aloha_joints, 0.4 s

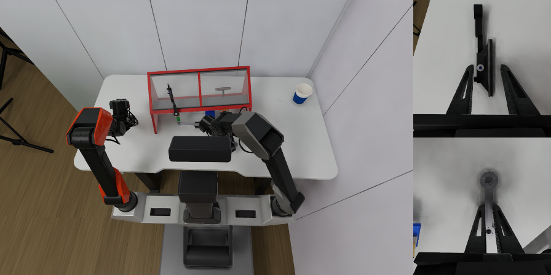R joints 49 126 -80 50 -12 109, 241 -101 12, 15 -21 -97, -85 -53 -2, 10. L joints 2 110 -35 -30 21 2, 375 404 29, 66 40 -63, 28 -91 -29, 37. Camera -194 -37 892, 48 3 -87, 4 -100 -2
[0.028, 1.916, -0.603, -0.522, 0.375, 0.031, 0.36, 0.857, 2.192, -1.400, 0.878, -0.213, 1.905, 0.10]

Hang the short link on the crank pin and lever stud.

[0.028, 1.916, -0.603, -0.522, 0.375, 0.031, 0.37, 0.890, 2.138, -1.560, 1.016, -0.305, 2.007, 0.00]
